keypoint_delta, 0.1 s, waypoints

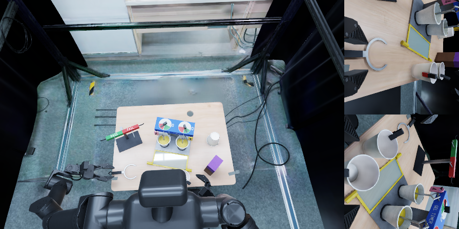R 84 1244 148, -58 58 57, 70 0 72, 107. L -385 1308 211, 83 56 7, 8 -1 -100, 47. Camera 1379, -1 91 42, 100 1 0

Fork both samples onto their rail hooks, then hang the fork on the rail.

R499499500504501504500503496 L488502505497504498495504506
